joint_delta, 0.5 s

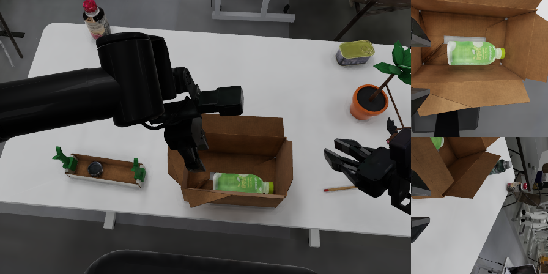R joints -14 -76 45 -110 -55 4 15, 438 -233 211, 55 67 -50, 77 -64 0, 27. L joints -73 35 -84 -104 41 66 -52, 382 51 207, -26 -35 -90, -96 -4 29, 53. Camera 140 4 896, 39 6 -92, 15 -99 0

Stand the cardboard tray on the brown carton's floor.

R500500500500500500500499 L558830480332393263504474
